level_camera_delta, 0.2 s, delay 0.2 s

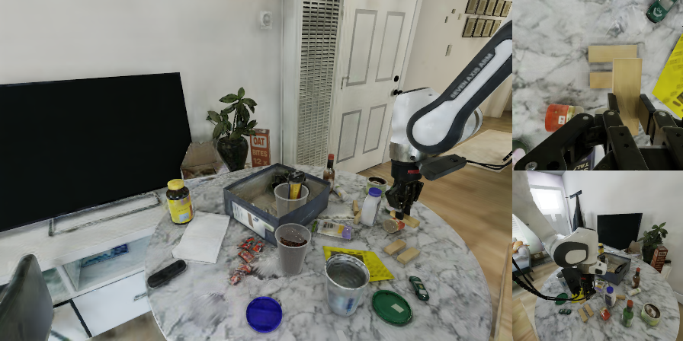R 417 444 591, 8 99 -14, -88 0 -47, 25. Camera 579, -1 44 90, 100 3 0

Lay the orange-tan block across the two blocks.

R512560483500496501476
